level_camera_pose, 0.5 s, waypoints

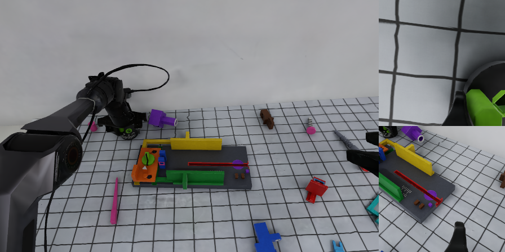R 302 340 262, -51 51 69, 80 1 60, 59. L -220 558 518, -3 97 25, 99 -1 12, 59. Camera 577, -3 72 69, 100 4 0
R576585315449551569580501560059 L445640379497597525599499512059

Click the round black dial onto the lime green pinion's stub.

R575585315449551569580501560060 L445633379498597525599499512018
